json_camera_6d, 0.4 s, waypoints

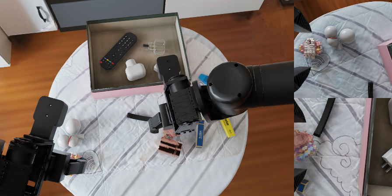R 69 75 758, -1 31 95, 98 -20 8, 81. L -191 146 667, 6 15 99, 96 25 -10, 66. Camera 754, 0 -39 -92
{"right": {"position": [0.069, 0.075, 0.758], "rotation": [-0.210, -0.930, 0.300, 0.978, -0.196, 0.079], "gripper": 0.081}, "left": {"position": [-0.191, 0.146, 0.667], "rotation": [0.257, -0.958, 0.129, 0.964, 0.246, -0.099], "gripper": 0.066}}

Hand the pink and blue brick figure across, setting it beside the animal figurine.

{"right": {"position": [0.069, 0.085, 0.772], "rotation": [-0.209, -0.929, 0.304, 0.978, -0.195, 0.076], "gripper": 0.081}, "left": {"position": [-0.191, 0.146, 0.668], "rotation": [0.257, -0.958, 0.127, 0.964, 0.246, -0.099], "gripper": 0.066}}
